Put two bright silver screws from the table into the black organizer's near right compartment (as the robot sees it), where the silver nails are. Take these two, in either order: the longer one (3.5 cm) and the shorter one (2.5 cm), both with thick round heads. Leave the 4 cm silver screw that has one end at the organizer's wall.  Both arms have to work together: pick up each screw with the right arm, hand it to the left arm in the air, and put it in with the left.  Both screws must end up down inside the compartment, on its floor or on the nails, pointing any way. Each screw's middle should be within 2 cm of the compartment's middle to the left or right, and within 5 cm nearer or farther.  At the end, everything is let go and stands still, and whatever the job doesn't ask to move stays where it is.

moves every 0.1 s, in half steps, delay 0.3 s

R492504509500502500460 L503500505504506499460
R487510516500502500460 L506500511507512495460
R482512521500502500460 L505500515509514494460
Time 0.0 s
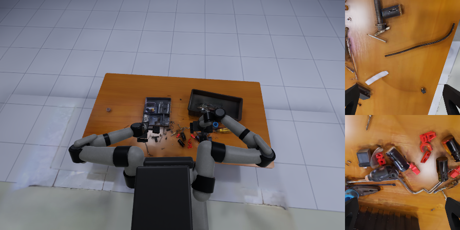C561 R539771372501600500400501498089e600707315 L447783371500600502501502400087e393695316

R483510525500502500465e487512524 L504502513511512494463
R485508522502504500481e488494520 L502498513511510496479e505474493
R488500528504504499494 L504498513509512496492e509472496
R484502529 L502494521511512496500
R481512523500502500500 L509490528515514495500
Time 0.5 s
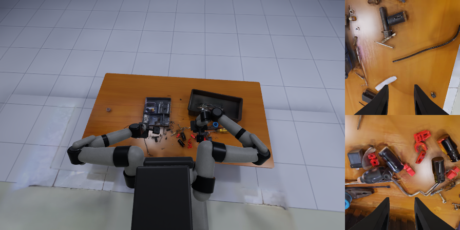C561 R535775374501600497400501500018e597713319 L449783373505599508491509401018e392694314

R482514521e485496524 L507496518511514496500
R486510518500504500500e488480520 L499500514509512498500
R487500526 L497500516511510496500e505482495
R485500534504504501500 L501498516511512494500e507480495
R483512525 L502494521511514496500
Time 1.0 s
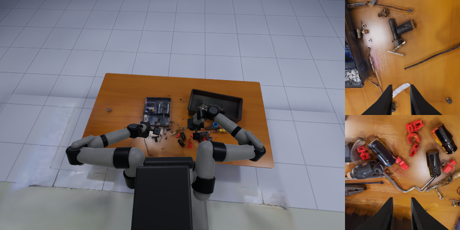C561 R530777378501600497400501501018e594715324 L451782376511598514481516403018e393691313

R484514521500502498500e483492523 L510490522513514495500
R486512518e486480520 L505496515511512496500
R485500525504504501500 L503498515509512496500
R485500532504506501500 L499500516511512496500
R481510525 L501500516511512494500
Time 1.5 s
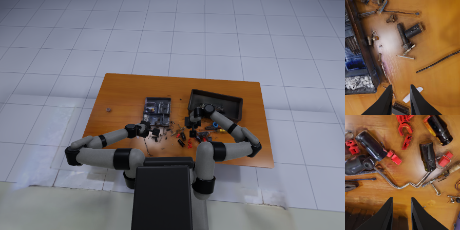C561 R526780383501600497400501503018e591715329 L453782379518596521470525408018e393689312

R481512523e481494523 L503500515511512494500
R486510518e484484519 L499500514509510496500e505492503
R487502524504502501500 L500500512509510496500e505492503
R486500530504504501500 L503496515509512496500
R484508521 L513492517509512496500
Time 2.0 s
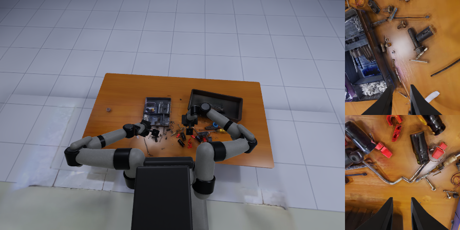C561 R522782388501600498400501505018e587715334 L454782381524594526463533413018e393689311

R486510518500504502500e484490517 L507494518509510496500
R491508516e487484516 L507496516509510496500
R492502519 L505498513509510496500
R490498518 L504500509507508497500
R491504513 L505500507505506497500
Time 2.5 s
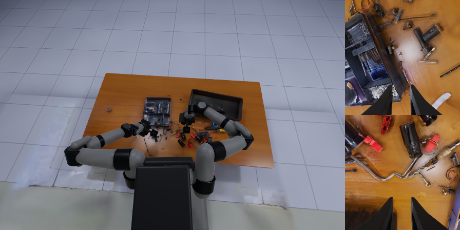C561 R518783392500600498400501507018e584714338 L455782383529591529457539419018e393688311

R495506513502504500500e490490510 L506498509505506497500
R495504513e490486510 L506500509505506497500
R495500513 L507500507505506497500
R493500515 L507500507505506497500
R494504511 L504498509505506497500
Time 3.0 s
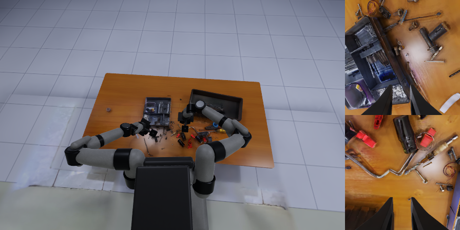C561 R516784394500600499400500509018e581713340 L455782385533589531453543423018e393688311

R496504511 L504498509505506497500
R496504511e490492508 L505500507505506497500
R496504511e490490508 L505500505505506497500
R494502511 L507500507504506499500
R494502511502502500500 L505498507504506499500
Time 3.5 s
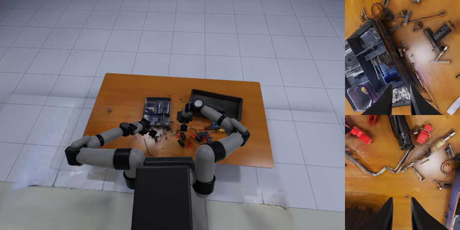C561 R514785396500600499400500509018e579713342 L456782386536588531451546426018e393689312

R496502511 L507498507505506497500
R496504511 L505500507505504497500
R498504508 L503500507
R499502506 L505498505
R503502505e497492504 L505498505
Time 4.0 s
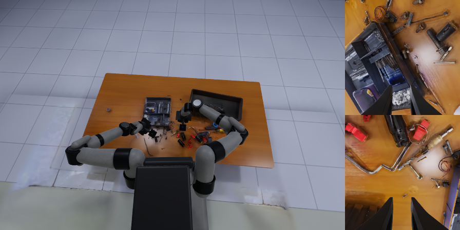C561 R513786398500600499400500509018e578712343 L456782387538587532448549430018e393689312

R503500505e497492504 L504500503
R503500505
R501500504
hold
hold
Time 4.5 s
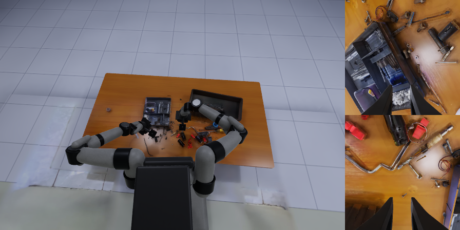C561 R513786398501600500400501509018e577712344 L457782387539586533448550430018e393690313

hold
hold
hold
hold
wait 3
R508502491500504500500 L505500503502504498500
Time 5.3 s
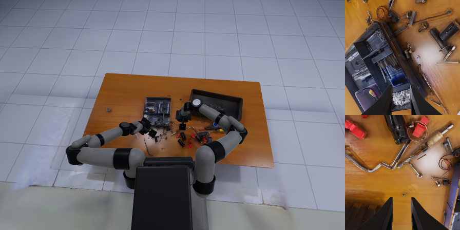C561 R513786399500600500400500510018e577711344 L457782388539586533448550431018e393690313

R517506485 L511500506505508497500
R523508478498504500500 L513500509507510495500
R527514475 L512498511507508495500
R524512472498504500500 L510500510507508495500
R522510472 L512500511507508495500
R523510476498504500500 L512500511505508497500
R523512476 L513500509505508497500
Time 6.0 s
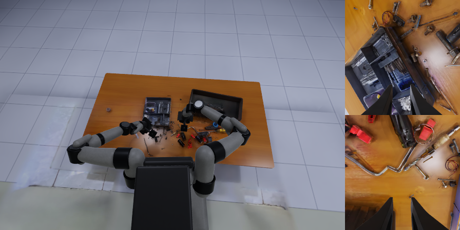C561 R516787396500600500401500513018e580710341 L459782389544583534445555437018e394691314

R524512474498504500500 L513498509507508495500
R524512472500504500500 L513500509505508495500
R524512474500504500500 L512500511505508497500
R524512474498504500500 L514498511507508497500
R524512474498504500500 L515498509507508495500
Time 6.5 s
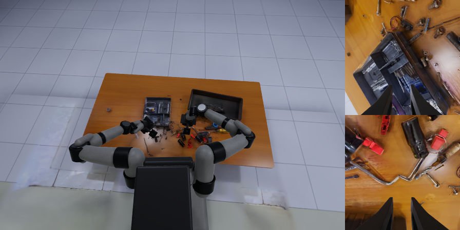C561 R522789391499600501401499517018e584708336 L463783391550579535443560444018e394694317

R524510474498504498500 L511500508505508495500
R524510474 L510500510505508497500
R522510474498504500500 L512500511507508497500
R522510474 L515498509507508495500
R524512472498504500500 L513500509505508495500
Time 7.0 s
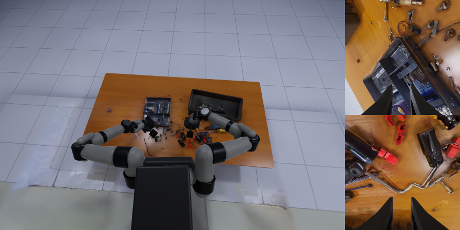C561 R527791387500600500402500520018e588706332 L465783393555576535441564451018e395696319

R524512472498504500500 L510500510507508497500
R522510472498504500500 L512500511507508495500
R522510474498504500500 L515500507505508495500
R522510474500504500500 L513500509505506497500
R522510474500504500500 L515498509507508497500
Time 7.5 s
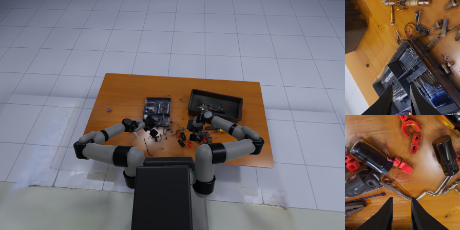C561 R532793382500600500403500523018e591704328 L468783395560572535440569459018e395698322

R522510472498504500500 L514498511507508495500
R522510474498504500500 L512500511505508495500
R522510472498504500500 L513500509505508495500
R522512472498504500500 L513498509507508495500
R522510474498504500500 L513498509507508497500
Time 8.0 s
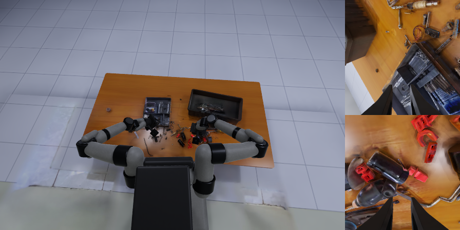C561 R538795377500600501404500527018e593701322 L472783397565568533440573468018e396702325

R522510474498504502500 L513500509505508497500
R520508473498504502500 L514498511505508495500
R522510472498504500500 L512500511507508495500
R520510471498504500500 L513500509507508495500
R520510471498504500500 L513500509505508495500
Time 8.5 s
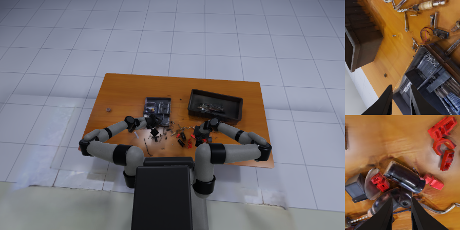C561 R543797373500600500404500530018e595699319 L474783399569565532440576475018e398704327

R522510474500504500500 L515500509505508497500
R519508475500504500500 L513498509507508497500
R520510473498504500500 L515498509507508495500
R520510473498504500500 L512500511505508495500
R518510473498504502500 L515500509505508495500
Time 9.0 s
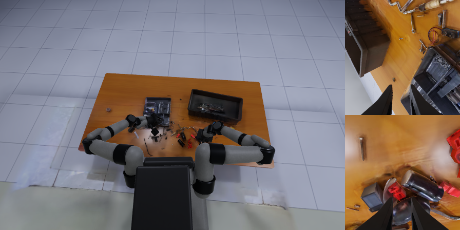C561 R549799368500600501406500533018e596696314 L478783401574560530441580484018e399708330

R517510475 L515498509507508495500
R515508476498504500500 L513498507505508497500
R513508476 L509500508505506497500
R510508480 L509498508505504497500e500524500
R512508482498502500500 L509498506505504497500e498526498
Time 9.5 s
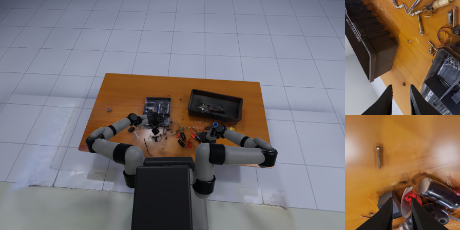C561 R553801364500600501407500536018e596694311 L480784403578556527443582492018e401711332

R507506483 L506506499
R507508485 L507506497500504500500
R504510489 L510502502502506498500
R505512487500502502500 L509496508505506497500
R505512487 L505498507e500522498
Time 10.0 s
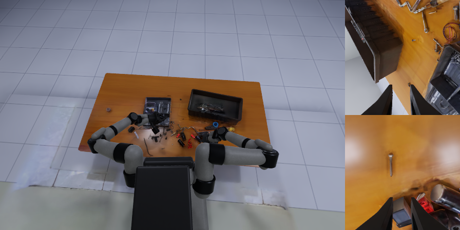C561 R556802361501600500407500537018e597693309 L482784404580554526445583497018e402715333

R507510487 L507500505502504498500e499526496
R506510489 L506506499502504500500
R508510489 L509506498502504500500
R508512489 L508500502502504498500
R508512489 L507496505503504496500
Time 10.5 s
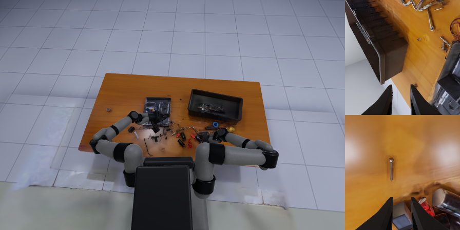C561 R556804360499600501407499537018e597694309 L483784406582551524447585502018e403719334

R507512487498504500500 L505498507504504499500e502524498
R507510487 L507500505504504499500e503528496
R507510487 L508504500502504498500
R508510489 L511506496
R506510489 L508500502502504498500
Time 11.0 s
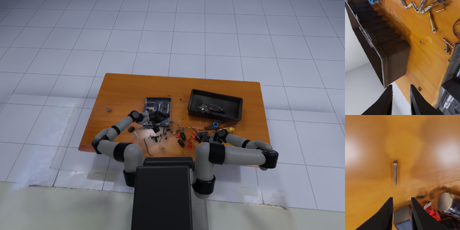C561 R557806359499600501408499538018e597694309 L484783408584549524448585506018e404722334

R504506491 L501496506e500516498
R504504493 L499496504e499514496
R503504495 L500504498
R503504495 L501506494
R502502492 L498504498
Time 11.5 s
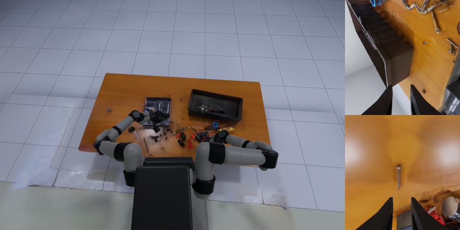C561 R558807359499600501408499538018e597694309 L486783408585548522450586509018e404725334

R501502494 L498504498
R499502494 L498504498
R499502494 L498504498
R499502494 L498504498
R499502494
R501502494
R499502494
